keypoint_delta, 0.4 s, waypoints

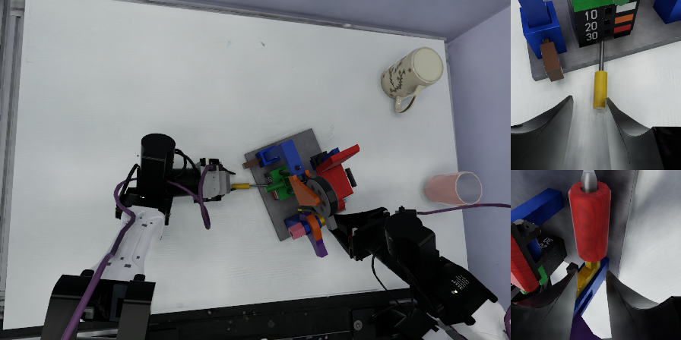R 329 621 -38, -19 87 46, 31 50 -81, 27. L 105 670 57, 98 20 8, 8 1 -100, 31. Camera 700, 23 97 12, 97 -23 0

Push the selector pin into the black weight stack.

R500500499500497505503502498 L514511495500494488502497497
